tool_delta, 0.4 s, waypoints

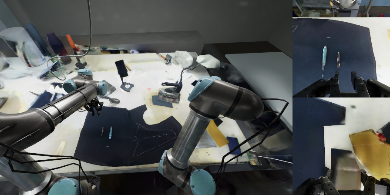R 463 890 641, 1 100 0, -2 0 -100, 66. L -374 762 494, 2 93 -37, -100 0 -6, 32. Camera 907, -1 76 65, 100 1 0

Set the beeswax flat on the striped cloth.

R497513470500500507460 L500501500500500500499
